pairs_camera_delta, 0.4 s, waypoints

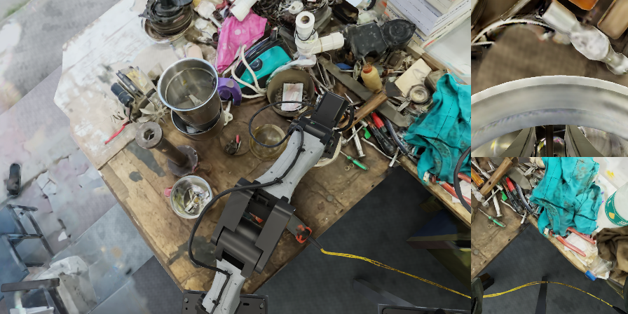R 438 28 486, 19 -24 95, 98 3 -19, 98. L 216 -42 879, 26 -2 97, 92 32 -24, 22. Camera 937, -17 -25 -95

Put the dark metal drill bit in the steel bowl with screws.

L: position x=+0 y=+1 z=+3 rotation rx=+0.4 ry=+0.5 rz=+0.4 grip=-4
